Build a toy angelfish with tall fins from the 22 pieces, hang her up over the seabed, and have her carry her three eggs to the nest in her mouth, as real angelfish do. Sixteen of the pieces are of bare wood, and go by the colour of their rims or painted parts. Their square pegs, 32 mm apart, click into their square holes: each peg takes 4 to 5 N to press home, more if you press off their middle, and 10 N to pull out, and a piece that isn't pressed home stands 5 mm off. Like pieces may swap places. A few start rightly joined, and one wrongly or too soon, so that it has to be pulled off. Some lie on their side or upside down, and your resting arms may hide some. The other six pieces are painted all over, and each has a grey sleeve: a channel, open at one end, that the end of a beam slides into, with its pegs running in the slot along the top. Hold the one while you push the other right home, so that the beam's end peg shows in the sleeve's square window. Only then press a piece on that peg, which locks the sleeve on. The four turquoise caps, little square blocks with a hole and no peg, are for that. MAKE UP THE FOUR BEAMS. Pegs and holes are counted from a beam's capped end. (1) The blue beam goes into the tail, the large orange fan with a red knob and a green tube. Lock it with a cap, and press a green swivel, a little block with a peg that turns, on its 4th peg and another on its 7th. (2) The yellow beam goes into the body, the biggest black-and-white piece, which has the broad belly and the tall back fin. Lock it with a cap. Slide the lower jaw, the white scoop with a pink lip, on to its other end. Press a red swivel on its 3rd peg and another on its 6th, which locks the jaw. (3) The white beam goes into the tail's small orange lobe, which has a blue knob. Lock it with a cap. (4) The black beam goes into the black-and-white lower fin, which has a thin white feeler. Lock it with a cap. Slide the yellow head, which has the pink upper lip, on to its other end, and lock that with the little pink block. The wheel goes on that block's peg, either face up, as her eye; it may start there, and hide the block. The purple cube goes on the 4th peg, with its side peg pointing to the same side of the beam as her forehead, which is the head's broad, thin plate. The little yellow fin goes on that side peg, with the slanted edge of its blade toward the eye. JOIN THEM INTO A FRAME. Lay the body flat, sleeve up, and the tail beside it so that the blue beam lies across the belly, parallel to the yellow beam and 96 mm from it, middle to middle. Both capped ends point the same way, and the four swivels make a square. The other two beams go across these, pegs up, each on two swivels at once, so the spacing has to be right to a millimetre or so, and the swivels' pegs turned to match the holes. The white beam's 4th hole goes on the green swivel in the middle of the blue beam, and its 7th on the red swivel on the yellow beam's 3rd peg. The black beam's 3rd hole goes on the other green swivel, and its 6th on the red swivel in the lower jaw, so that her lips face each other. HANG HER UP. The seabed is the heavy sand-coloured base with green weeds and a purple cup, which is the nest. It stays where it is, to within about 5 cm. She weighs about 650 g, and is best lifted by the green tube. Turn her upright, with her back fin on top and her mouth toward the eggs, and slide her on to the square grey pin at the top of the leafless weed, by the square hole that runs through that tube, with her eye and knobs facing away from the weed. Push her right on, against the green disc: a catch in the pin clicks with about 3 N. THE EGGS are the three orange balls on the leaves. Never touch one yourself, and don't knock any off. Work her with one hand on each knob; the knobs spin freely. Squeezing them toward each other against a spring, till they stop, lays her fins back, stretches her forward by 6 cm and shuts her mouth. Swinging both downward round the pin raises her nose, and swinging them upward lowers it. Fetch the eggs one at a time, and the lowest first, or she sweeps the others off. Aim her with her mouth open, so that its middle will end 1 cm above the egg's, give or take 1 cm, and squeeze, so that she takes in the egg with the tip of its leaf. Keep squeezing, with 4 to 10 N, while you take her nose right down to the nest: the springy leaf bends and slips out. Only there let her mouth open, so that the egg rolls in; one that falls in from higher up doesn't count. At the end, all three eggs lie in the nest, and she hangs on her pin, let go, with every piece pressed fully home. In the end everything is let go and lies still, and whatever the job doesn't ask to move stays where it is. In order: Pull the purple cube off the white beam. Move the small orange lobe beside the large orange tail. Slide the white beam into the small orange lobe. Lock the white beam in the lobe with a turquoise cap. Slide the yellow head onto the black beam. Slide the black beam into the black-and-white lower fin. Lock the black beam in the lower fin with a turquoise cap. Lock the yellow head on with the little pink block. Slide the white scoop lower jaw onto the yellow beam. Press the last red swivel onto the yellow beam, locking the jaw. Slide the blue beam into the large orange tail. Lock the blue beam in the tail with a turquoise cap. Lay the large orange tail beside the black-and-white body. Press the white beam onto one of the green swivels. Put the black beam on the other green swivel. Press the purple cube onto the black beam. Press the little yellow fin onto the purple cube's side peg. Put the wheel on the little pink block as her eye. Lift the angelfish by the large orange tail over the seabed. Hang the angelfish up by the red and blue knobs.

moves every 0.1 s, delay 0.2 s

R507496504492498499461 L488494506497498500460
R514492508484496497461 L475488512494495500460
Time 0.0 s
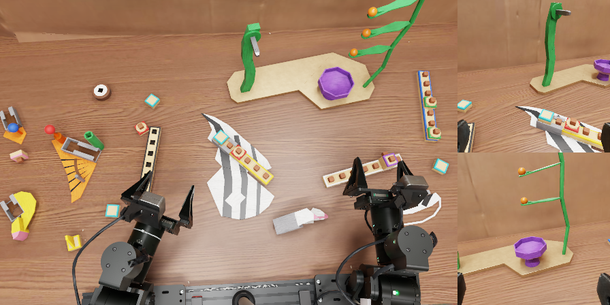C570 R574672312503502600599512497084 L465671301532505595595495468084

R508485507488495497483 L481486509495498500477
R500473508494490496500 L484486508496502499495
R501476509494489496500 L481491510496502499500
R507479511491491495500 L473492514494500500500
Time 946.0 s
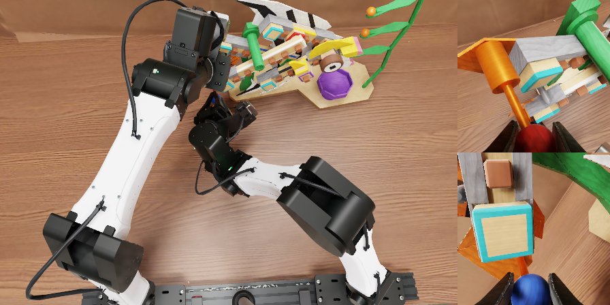C570 R486689360498519598552584485025 L488651359520570568596500472026

R498492501 L501500497503502499500
R499492501 L501500497503502499500
R499493501 L501500497503502498500
R499493501 L501499497503502498500
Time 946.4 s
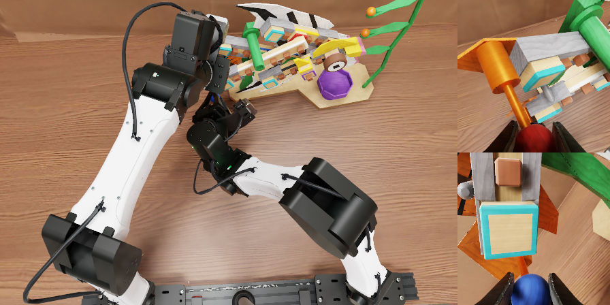C570 R485687360498518598552584485025 L487653359520570569596500472026

R499493501 L501499497503502498500
R499492501 L501499497503502498500
R499494501 L502497497503502499500
R500497501 L502495497503502499500
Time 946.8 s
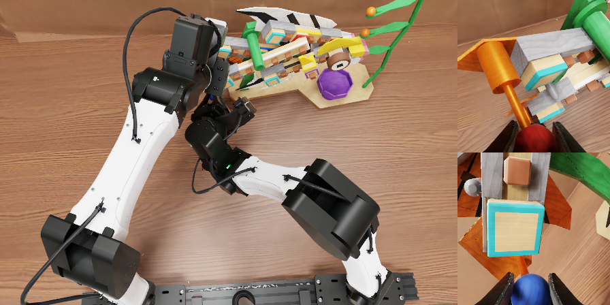C570 R485684360498518598552584485025 L487655359520569569596500473026

L502495497502502499500
L502495497502502499500
L502495497502502499500
L502495498502502499500
L502495497502502499500
L502495497502502499500
L502495497502502499500
L502495498502502499500
L502495497502502499500
L502495497502502499500
L502495497502502499500
R499498501 L503493497503502498500
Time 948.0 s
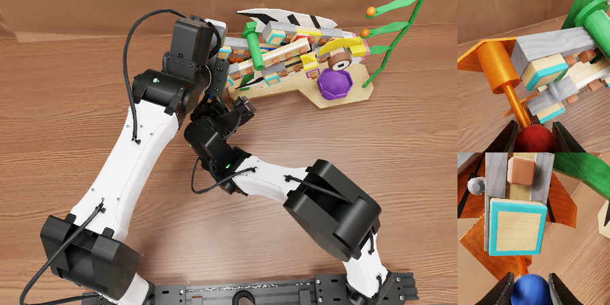C570 R485684360498518598552584485025 L487655359520569569596500473026

R498496500 L503492496504502498500
R496495500 L504490496504502498500
R496494500 L504489496505502498500
R495494500 L504488497505502498500
R495495500 L505487497505502498500
R496496500 L505485497506502498500
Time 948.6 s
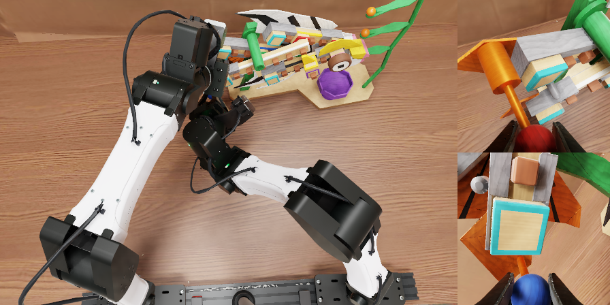C570 R484682360498518598551585486025 L487655359520568570596500473026

R496497500 L505484497506502497500
R496498500 L504485497506502498500
R497499500 L504486497505502498500
R498501500 L504487497505502498500
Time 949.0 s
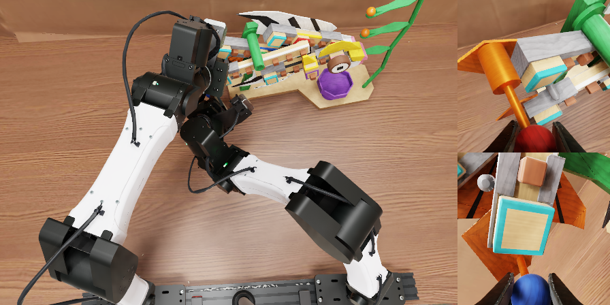C570 R483681360498518598551585486025 L487654359521567571596500472026

L503487497505502498500
R499501500 L503488497505502498500
L504488497504502498500
R499502500 L504488496504502499500
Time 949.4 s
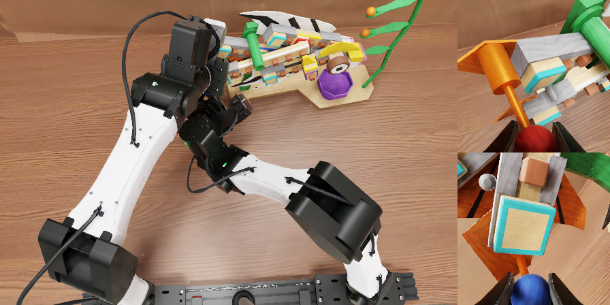C570 R483680360498518598551585486025 L487654359521567572596499472026

R498501500 L504487497504502499500
R499502500 L504487497504502499500
R499501500 L503487497504502498500
R499502500 L503487497504502499500
R498501500 L504487497504502499500
R499501500 L504487497504502498500
R498501500 L504486497505502498500
R497500500 L505484497506502498500
R496499500 L506483497506502498500
R496499499 L506482497507502498500
R496499499 L505481498507501498500
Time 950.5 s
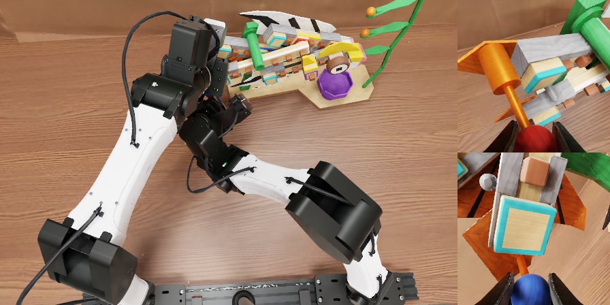C570 R482680360498518598551585486025 L487654359521566572596499472026

R495500499 L505481498507501498500
R495500499 L506481498507501497500
R495500499 L507480497508502497500
R496501499 L507481497507502497500
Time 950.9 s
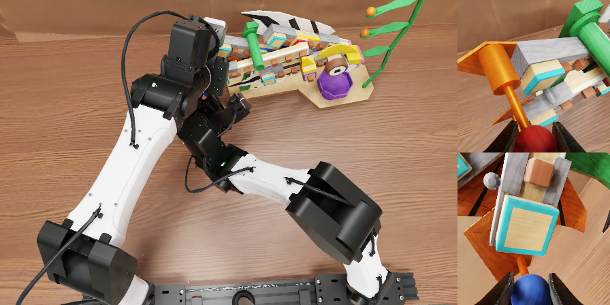C570 R482679360498518598551585486025 L487652360522565573596499472026

R497502499 L506483496506502498500
R498503499 L506484496506502498500
R498503499 L506484496506501498500
R498503499 L506484496506501498500
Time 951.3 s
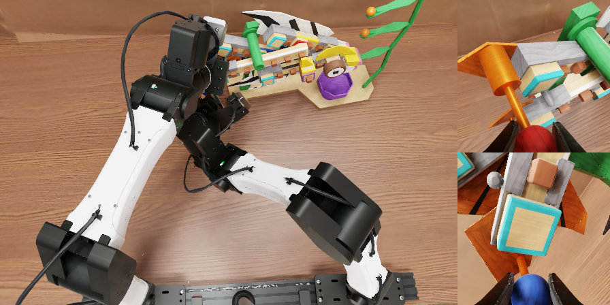C570 R481678360498517598551585486025 L487652360522564574596499472026

R498503499 L506484496505502498500
R498503499 L506484496505502498500
R498503499 L506484496505502498500
R498503499 L506484497505501498500
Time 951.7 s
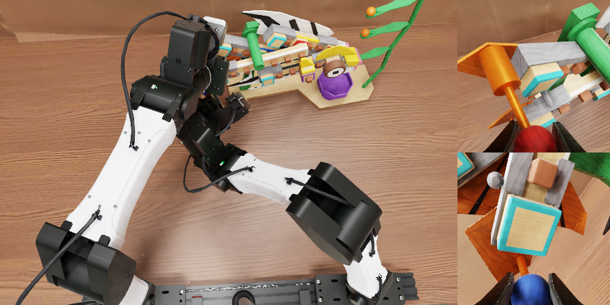C570 R481678360498518598551585486025 L487652360522563574596499472026

R498503499 L506484497505501498500
R498503499 L506484497505501498500
R498503499 L506484496505502498500
R498503499 L506484496505502498500
R498503499 L507482497506502498500
R497502499 L508480497507502498500
R496501499 L509478497507501497500
R495501499 L510477497508502497500
R494499499 L511476497508502497500
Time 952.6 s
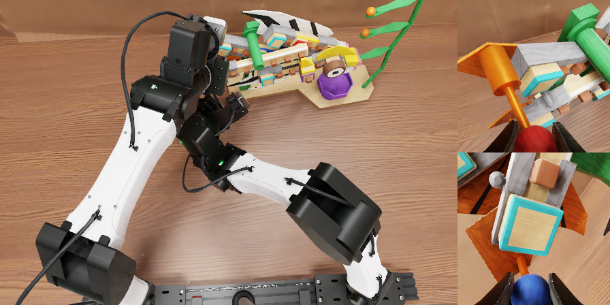C570 R481678360499518598551585485025 L488651360522563575596499472026

R494498498 L511475497509502497500
R493496498 L512475498509502496500
R492494498 L512474498509502496500
R492492499 L513474497509502496500
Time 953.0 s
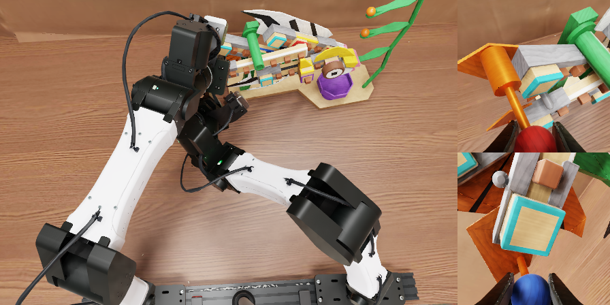C570 R480678360499519598552584485025 L488650360521562576596500473026

R492491499 L513475497509502496500
R495496499 L511480497507502497500
L508486496505501498500
R501502500 L504492495503501498500
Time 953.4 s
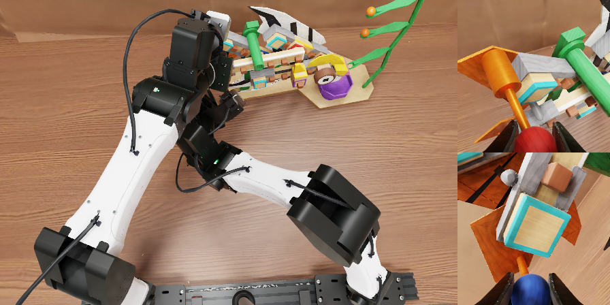C570 R478674359499517598551585486025 L490646361523556579596500472026

R503502500 L502495495502501499500
R503503500 L501497494
R503503500 L501497494
R503503500 L501497494
